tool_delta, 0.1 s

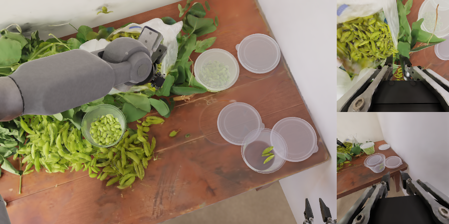R 343 1168 136, -2 49 87, 100 0 2, 30. L -36 1190 454, 16 96 24, 87 -2 -50, 19. Camera 1284, 0 96 29, 100 0 0

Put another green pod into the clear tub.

R500500500500500500499 L506489505501499500501
